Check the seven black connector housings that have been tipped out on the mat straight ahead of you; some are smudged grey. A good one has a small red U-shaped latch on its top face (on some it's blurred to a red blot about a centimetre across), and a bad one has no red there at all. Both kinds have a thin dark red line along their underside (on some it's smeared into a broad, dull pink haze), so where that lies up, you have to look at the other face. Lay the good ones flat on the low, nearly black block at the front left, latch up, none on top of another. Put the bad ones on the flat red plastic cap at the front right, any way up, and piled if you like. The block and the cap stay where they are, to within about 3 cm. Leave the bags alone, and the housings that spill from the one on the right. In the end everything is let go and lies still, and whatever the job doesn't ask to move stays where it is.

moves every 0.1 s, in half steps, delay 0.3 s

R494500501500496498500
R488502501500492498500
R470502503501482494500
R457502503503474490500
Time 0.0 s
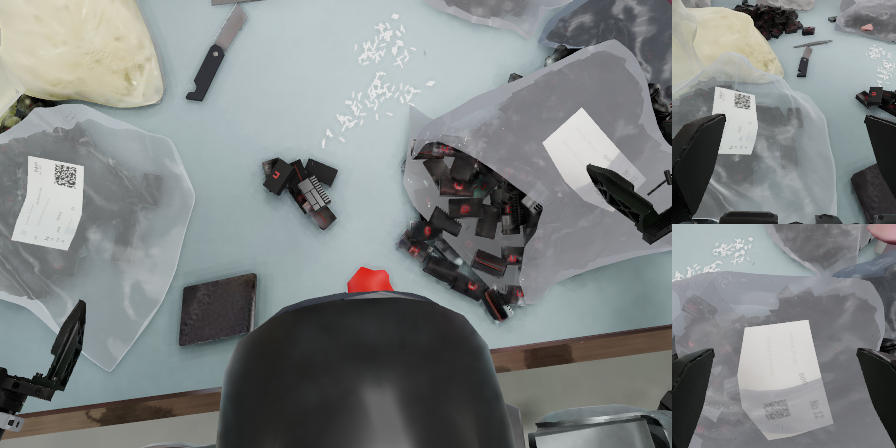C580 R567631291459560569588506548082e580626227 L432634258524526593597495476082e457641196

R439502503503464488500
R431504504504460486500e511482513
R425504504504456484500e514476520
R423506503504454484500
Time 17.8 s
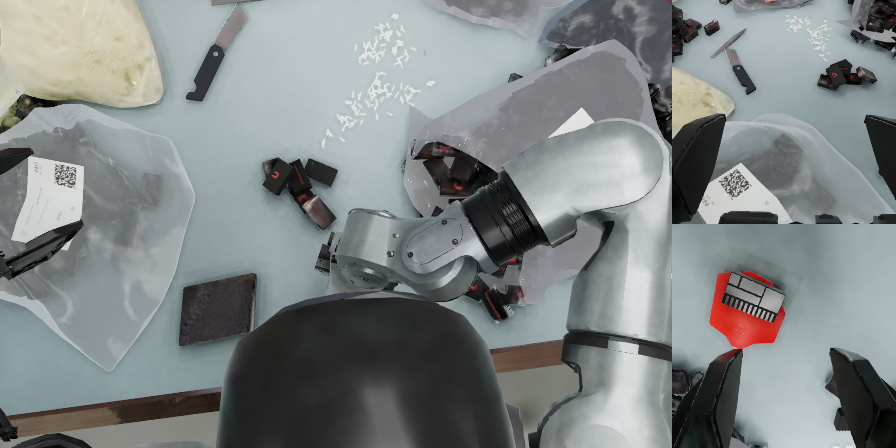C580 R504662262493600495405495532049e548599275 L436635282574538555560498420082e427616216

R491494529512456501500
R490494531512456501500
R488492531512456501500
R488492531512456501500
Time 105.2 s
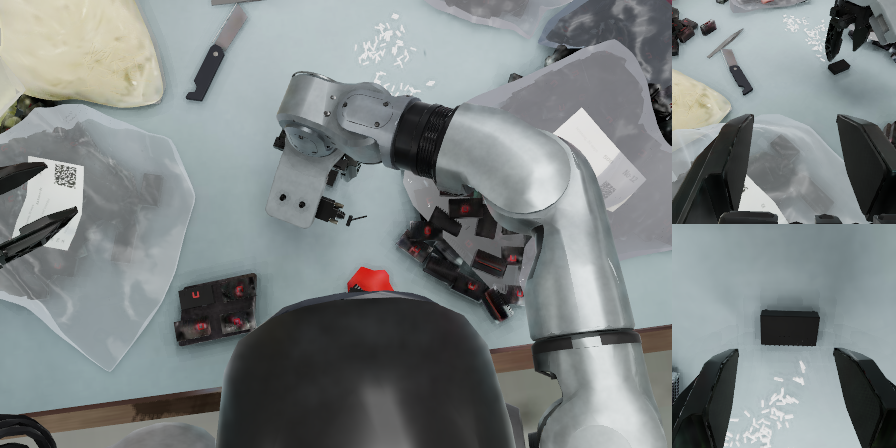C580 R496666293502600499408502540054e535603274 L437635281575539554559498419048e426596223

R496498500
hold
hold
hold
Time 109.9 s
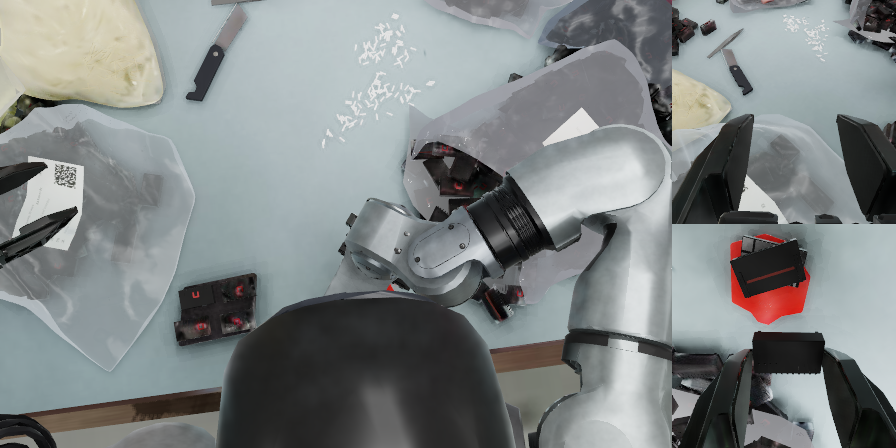C580 R511663264502600499416502554038e550601274 L437635281575539554559498419048e426596223

R506498481e504514498
R502496482500500502490
R499496490
R499498492
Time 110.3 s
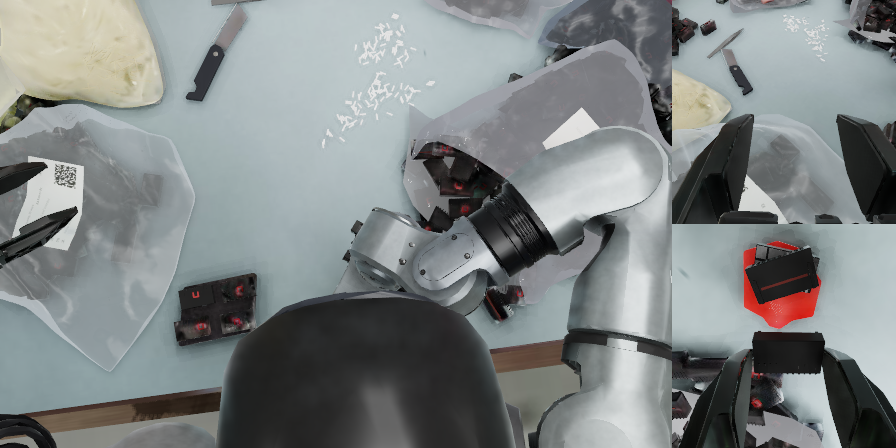C580 R512663262503600499416503555038e550602274 L437635281575539554559498419048e426596223

R496500496
R496500496
R496500496
R496498498
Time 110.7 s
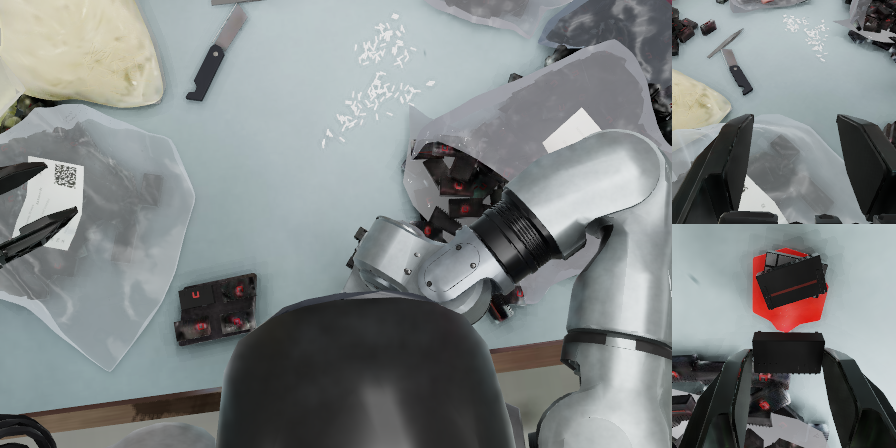C580 R512663261503600499417503555038e550603274 L437635281575539554559498419048e426596223

R498498498
hold
hold
hold
hold
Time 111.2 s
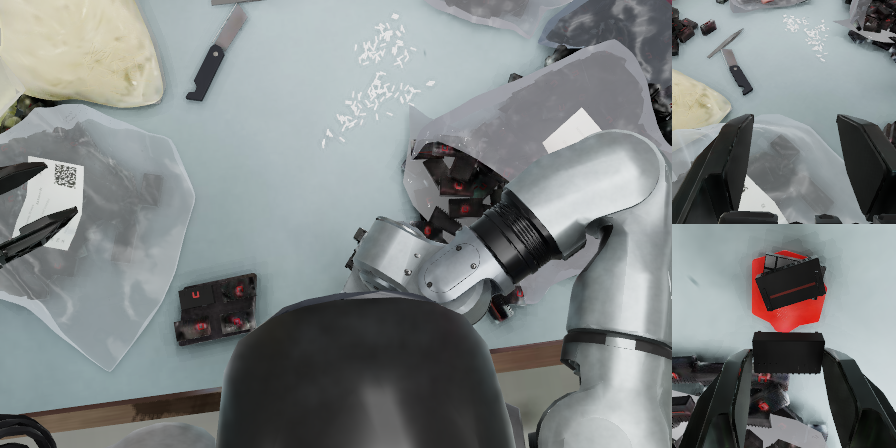C580 R512662261502600499417502555038e550603274 L437635281575539554559498419048e426596223

R500504500
R500508500
R502520500
R502528500
R504534500
R502536502
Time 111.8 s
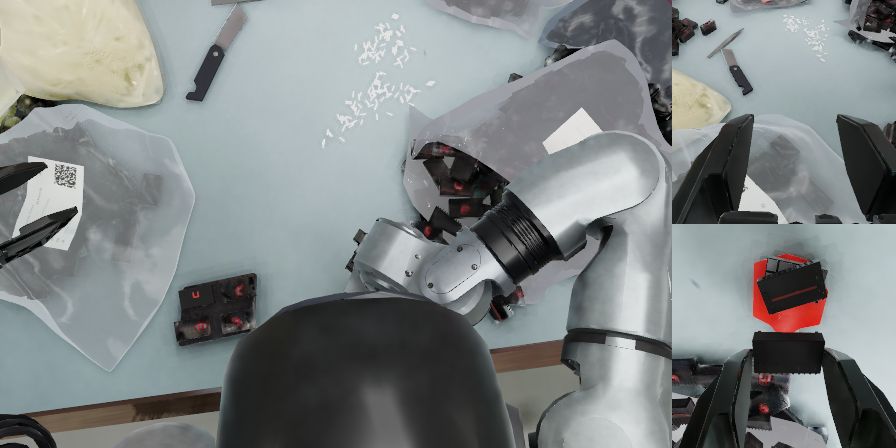C580 R512663261502600498417502555038e550604274 L437635281575539554559498419048e426596223

R504532502
R502526502
R502518502
R500512500
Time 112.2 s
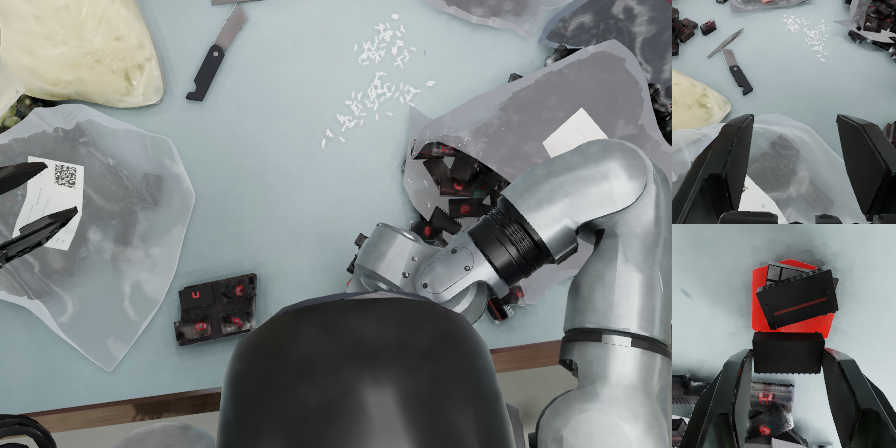C580 R512669260502600498417502555038e550607273 L437635281575539554559498419048e426596223

R502506500
R502504500
R502504500502500500514
R502504500502500500513
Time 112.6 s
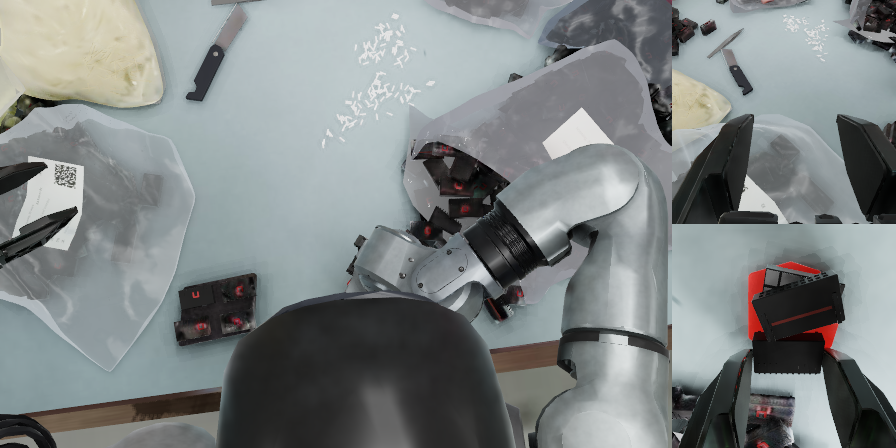C580 R512671260502600499416502555038e550609273 L437635281575539554559498419048e426596223

R502502500500500498510
hold
hold
hold
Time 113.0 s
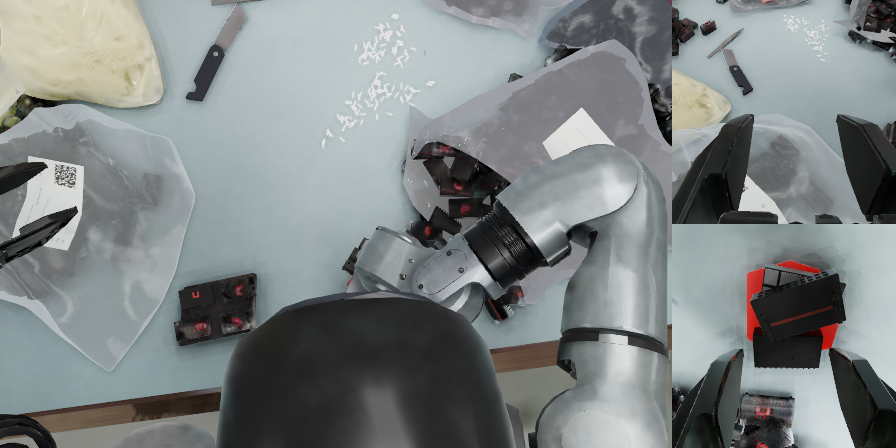C580 R512671261501600499417502555049e550609273 L437635281575539554559498419048e426596223

hold
R502498502
R500494500
R500486500
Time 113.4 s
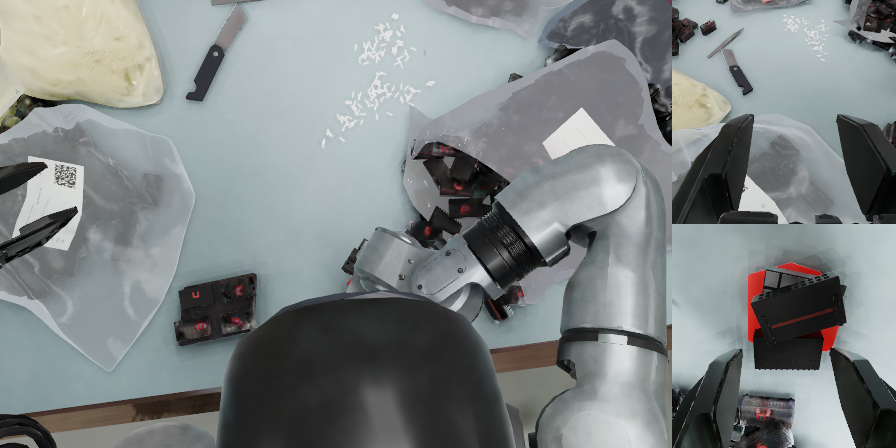C580 R512671261502600499416502555049e549609273 L437635281575539554559498419048e426596223

R500478500
R495466506
R495458509
R487452529
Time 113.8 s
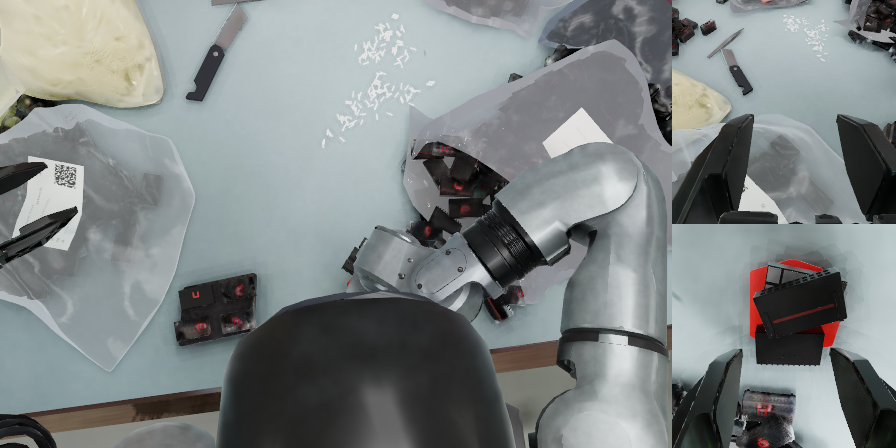C580 R513670261503600499416503555049e549607273 L437635281575539554559498419048e426596223

R481450540
R475456558
R473464559
R476472556
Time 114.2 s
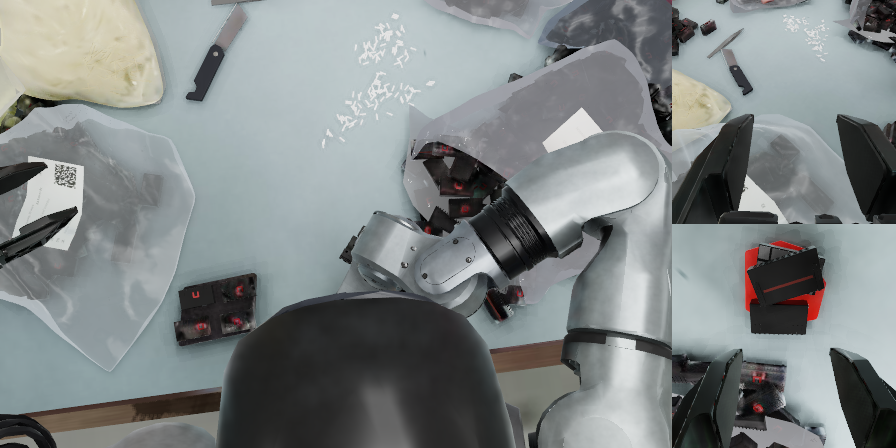C580 R511662265503600499416503555049e550602274 L437635281575539554559498419048e426596223

R481480540
R486482533
R486484531
R484484530
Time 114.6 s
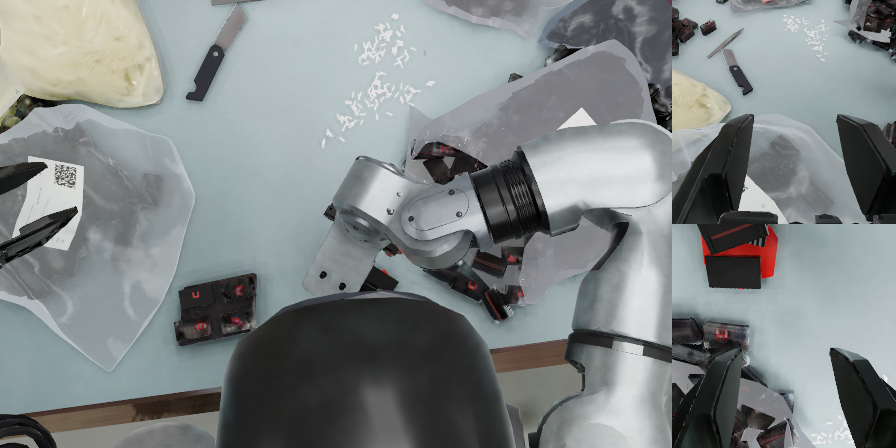C580 R508658274503600499416503554049e550598274 L437635281575539554559498419048e426596223

R487484527
R487486523e494478501
R490488519e494478501
R492492517
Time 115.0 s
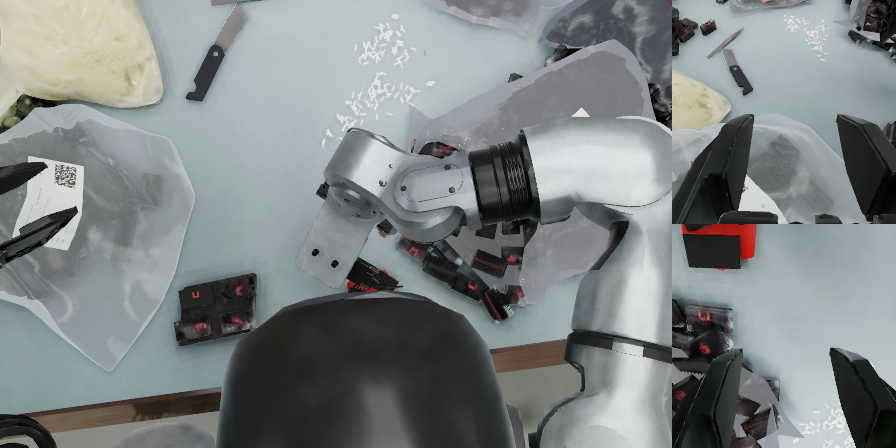C580 R507656277503600498416503554049e549597274 L437635281575539554559498419048e426596223

R494494515
R492492517
R494492515
R495492509
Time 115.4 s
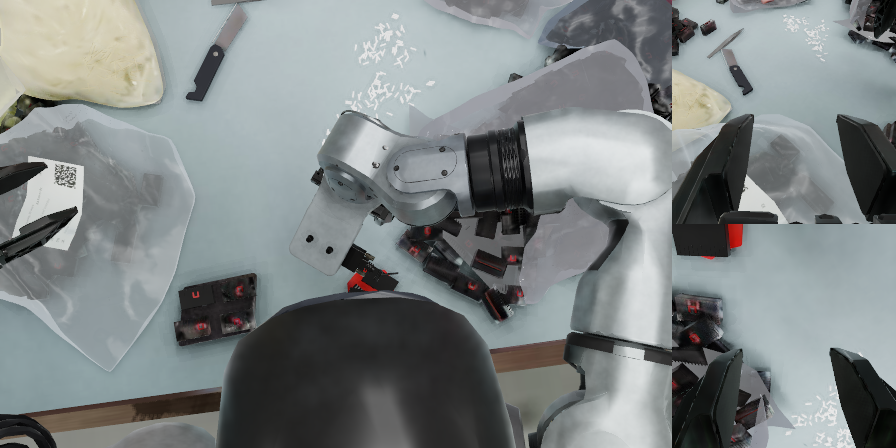C580 R505655280503600498416503554049e548595275 L437635281575539554559498419048e426596223

R495494507
R495494506
R495494506
R496494504
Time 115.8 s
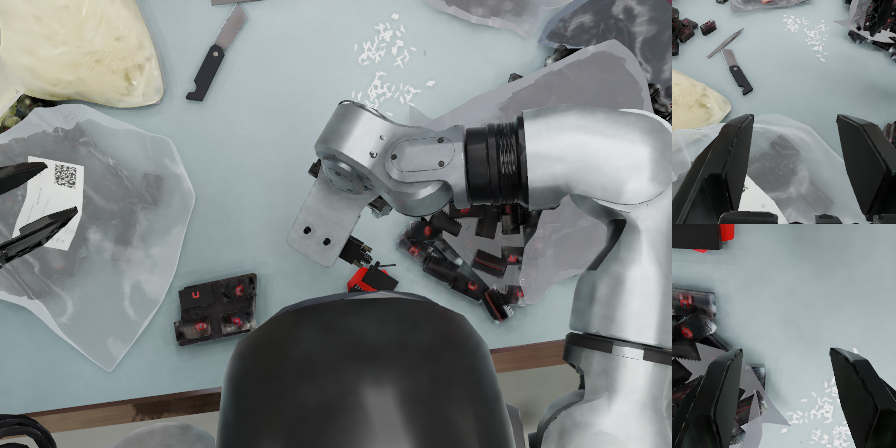C580 R505654282503600498416503554049e547594275 L437635281575539554559498419048e426596223

R498494504
R498496504
hold
hold
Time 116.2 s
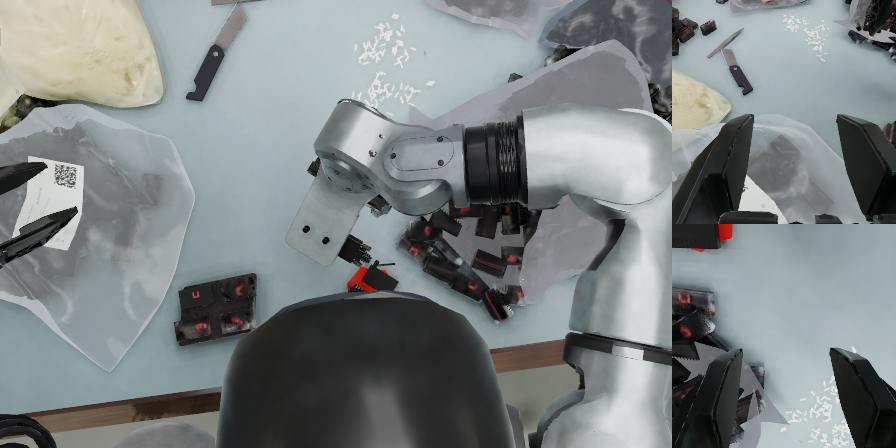C580 R505654282502600499416503554049e547594275 L437635281575539554559498419048e426596223

hold
hold
hold
hold
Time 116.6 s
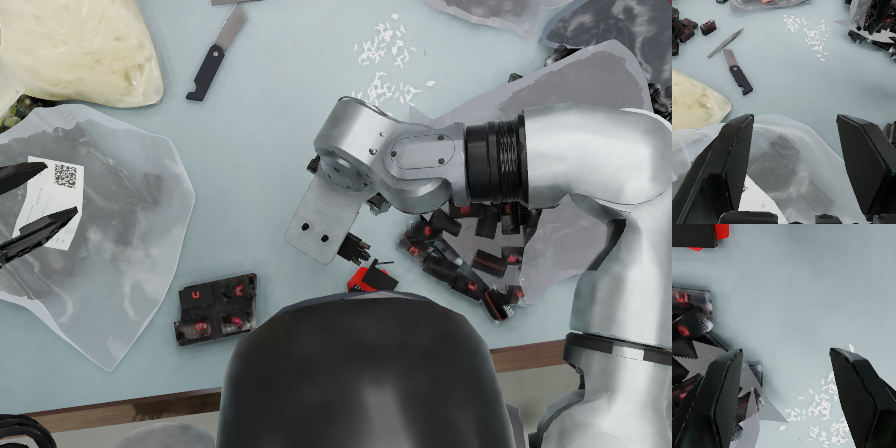C580 R504654282502600499416502555049e547594275 L437635281575539554559498419048e426596223

hold
hold
hold
hold
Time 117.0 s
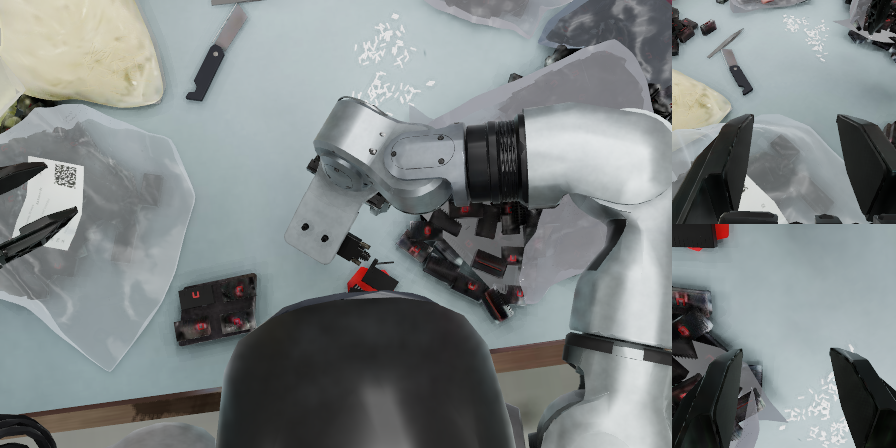C580 R504654282502600499416502555049e547594275 L437635281575539554559498419048e426596223

hold
hold
hold
hold
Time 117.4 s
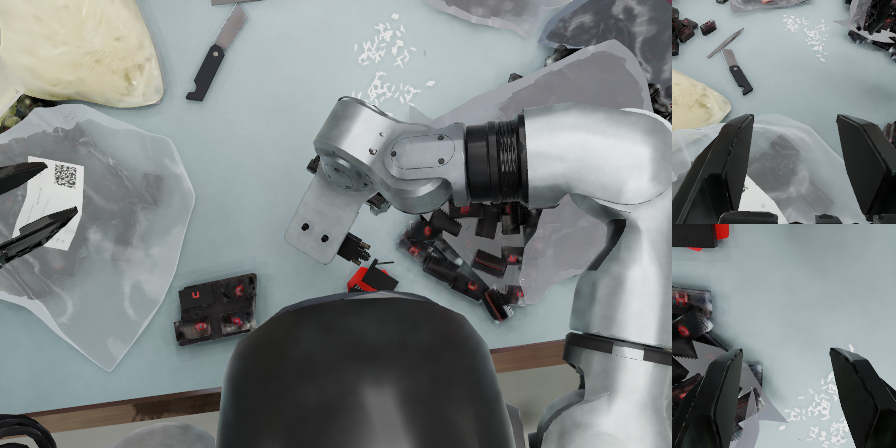C580 R504654282502600499416502555049e547594275 L437635281575539554559498419048e426596223

done
